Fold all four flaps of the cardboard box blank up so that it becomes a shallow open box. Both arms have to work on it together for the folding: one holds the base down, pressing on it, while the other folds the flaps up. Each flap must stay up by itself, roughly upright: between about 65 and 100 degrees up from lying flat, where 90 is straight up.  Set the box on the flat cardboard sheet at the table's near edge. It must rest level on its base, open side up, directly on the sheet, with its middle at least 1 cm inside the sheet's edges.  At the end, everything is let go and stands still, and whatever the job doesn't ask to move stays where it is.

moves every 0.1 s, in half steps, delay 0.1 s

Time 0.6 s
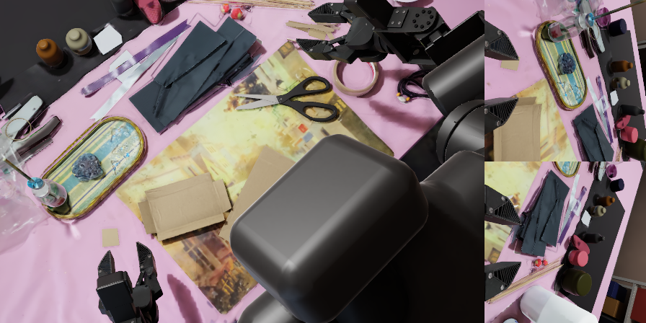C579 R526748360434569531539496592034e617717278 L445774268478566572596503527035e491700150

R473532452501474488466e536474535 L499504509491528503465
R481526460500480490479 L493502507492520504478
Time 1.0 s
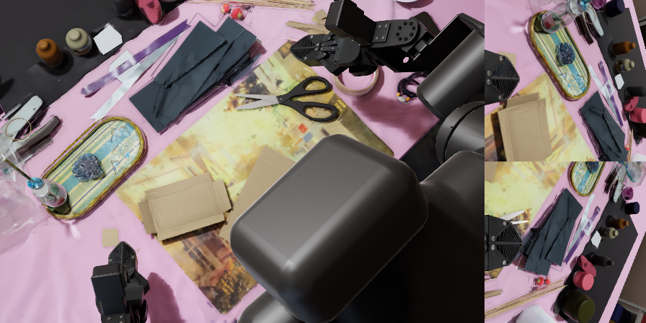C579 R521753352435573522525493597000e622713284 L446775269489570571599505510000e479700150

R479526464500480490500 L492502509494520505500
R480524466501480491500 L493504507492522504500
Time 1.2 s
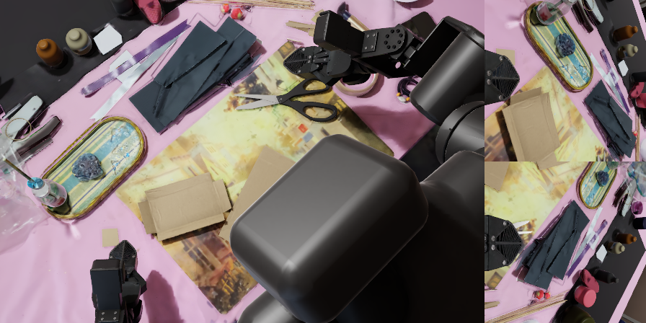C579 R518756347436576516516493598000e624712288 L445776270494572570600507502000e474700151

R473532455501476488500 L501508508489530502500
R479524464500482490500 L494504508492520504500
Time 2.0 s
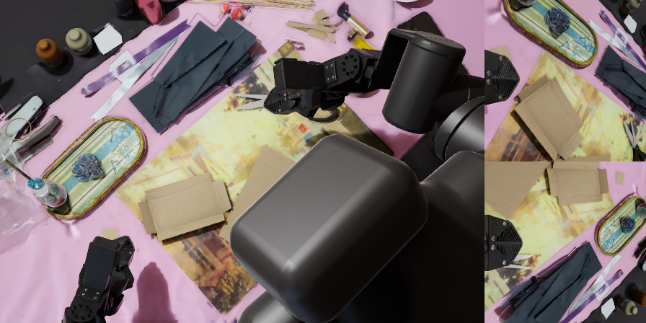C579 R509767330446584498484492598000e620710307 L446779271516581557593507465000e451697158

R478522465501482491500 L492502509494520505500
R470528455501474488500 L500508507489528502500
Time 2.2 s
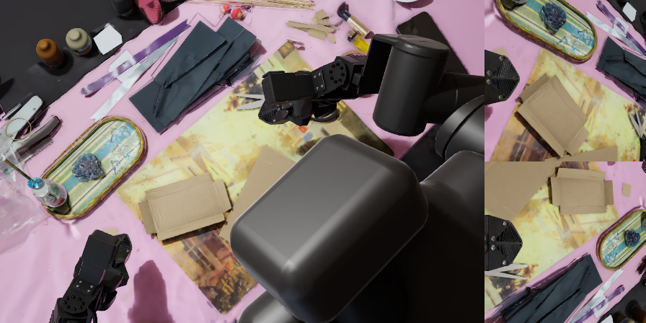C579 R507769327449586496479492597000e617710313 L446779272519582554591507458000e445696161

R480522466501480491500 L494504508493520503500
R477520470501480491500 L493504510494520505500
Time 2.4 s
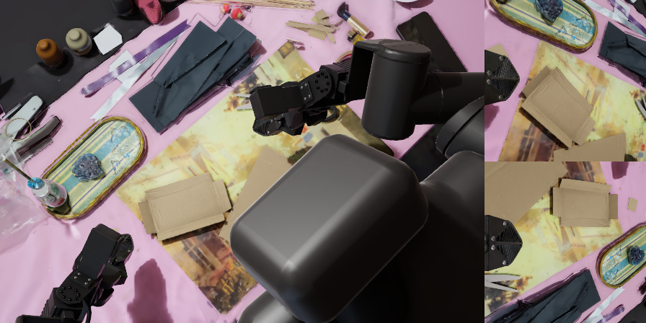C579 R505771323453588491470493595000e613710317 L445780273522584550587507451000e441695164

R472532456502476487500 L500508507491530503500
R477522470501482491500 L493502510493520503500
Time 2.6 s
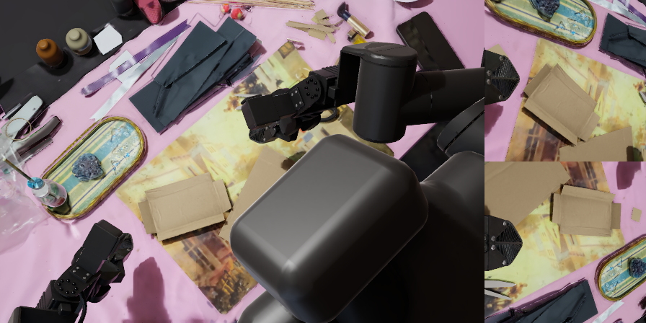C579 R503775318458590488463495593000e608711321 L446781273527586544581505441000e438695166

R476518468500482493500 L492502509493518503500
R477522467501480491500 L498504506491524503500
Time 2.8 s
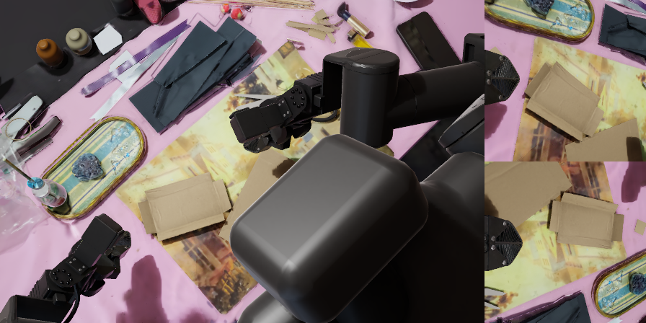C579 R501777315461591486457496590000e603712324 L445781273529587539577503436000e436696170

R476522464501480491500 L495504511494522505500
R485512483501488496500 L498500510499510502500
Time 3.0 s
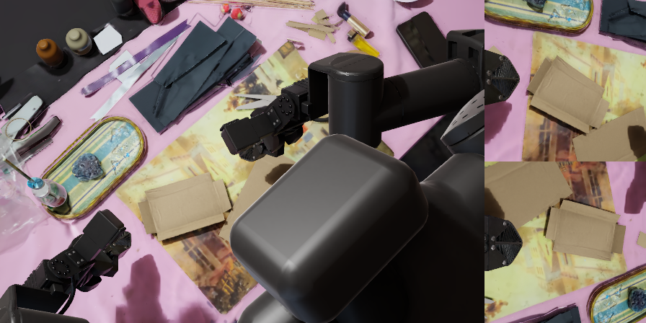C579 R498779311465592483450497587000e599712327 L445782274530589534571503430000e434696172

R488508486502492497500 L498502506497508500500
R489512485501490496500 L500502503496512499500
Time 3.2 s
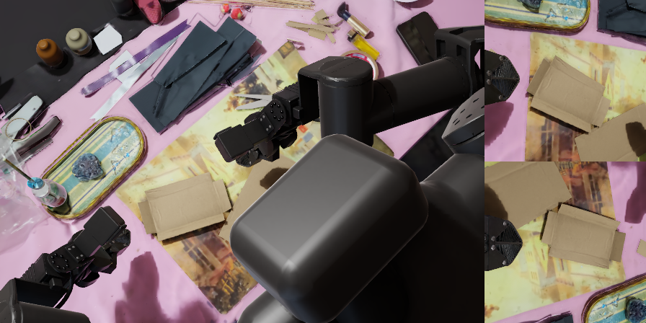C579 R497780310467593483448497586000e596713328 L445782274531589533569502428000e433697174

R488512482501490496500 L500500507497510500500
R490510490501492496500 L498502506499508502500
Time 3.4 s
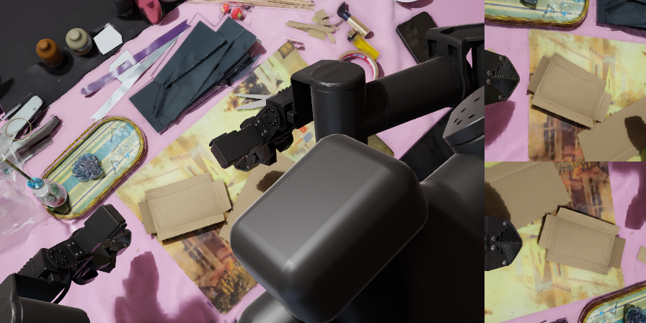C579 R496781308469593481445498583000e593713329 L445782274532590530566501425000e433698175

R492506487500494497500 L499502504499508502500
R493506493501496498500 L498502503497506500500
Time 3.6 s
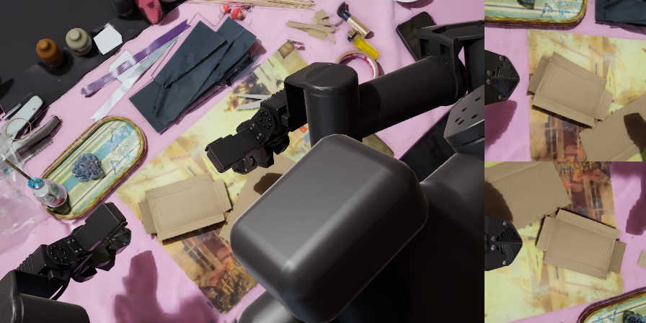C579 R495782307470593480443499582000e591713330 L445783275533590529564501423000e432698176

R494506491501494498500 L499500504497506500500
R494506491500494497500 L499500504
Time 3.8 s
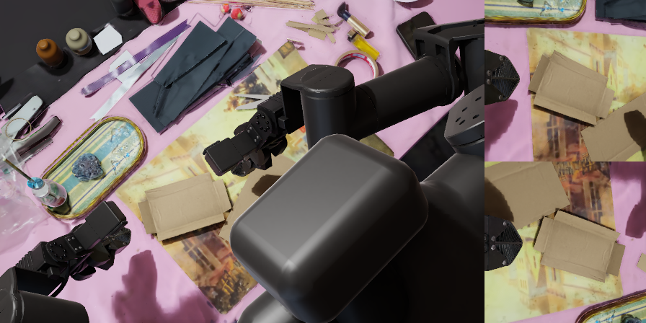C579 R495782306471594480441499581000e590713330 L445783275533590527563500422000e432698177

R493506493 L499500504499506502500
R495504497501498498500
